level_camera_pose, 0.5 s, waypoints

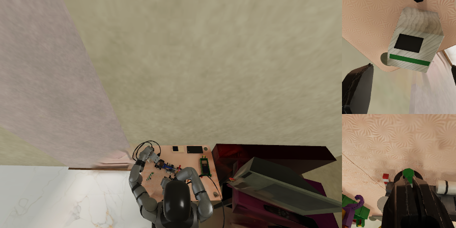R 42 1083 251, 31 92 26, -87 16 46, 4. L -150 1044 441, -9 97 24, -60 14 -79, 72. Camera 1145, 2 77 64, 100 -2 0
R511771313531592526413516546004 L462761360491597524440514421072

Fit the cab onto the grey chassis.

R511771313531592526413516546003 L463763361473592527429500430072
